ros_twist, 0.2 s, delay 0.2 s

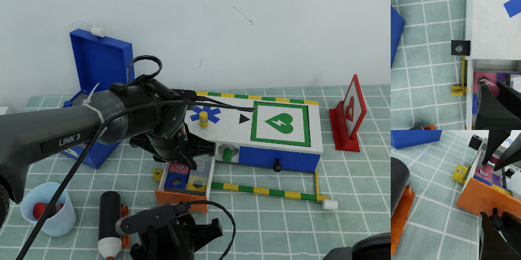R 278 73 41, 89 -1 -46, 15 -94 30, 18. L 382 76 62, 32 -6 -94, -18 -98 0, 15. Camera 10 22 557, 66 3 -75, 0 -100 -4

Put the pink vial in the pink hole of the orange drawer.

right_twist: {linear: {x: 0.000, y: 0.000, z: 0.000}, angular: {x: 0.00, y: 0.00, z: 0.00}}
right_gripper: {position: 0.000}
left_twist: {linear: {x: -0.002, y: -0.001, z: 0.004}, angular: {x: 0.00, y: 0.00, z: 0.00}}
left_gripper: {position: 0.000}
